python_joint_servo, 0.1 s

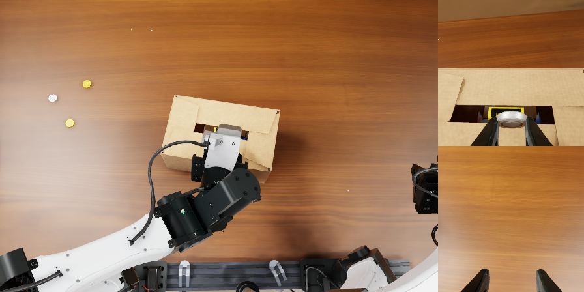R joints -63 52 44 -53 -44 -52, 199 -374 191, 77 2 -64, 1 -100 -1, 35. L joints -61 71 40 -7 -46 -29, 263 21 190, 89 -14 -44, -16 -99 -1, 21. Camera 29 37 896, 30 -1 -95, -1 -100 0
right.servo_j([-1.095, 0.907, 0.765, -0.931, -0.763, -0.912])
right.gripper.move(0.035)
left.servo_j([-1.059, 1.238, 0.707, -0.130, -0.801, -0.502])
left.gripper.move(0.021)

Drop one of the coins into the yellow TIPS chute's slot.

right.gripper.move(0.036)
left.servo_j([-1.059, 1.258, 0.684, -0.094, -0.815, -0.509])
left.gripper.move(0.016)
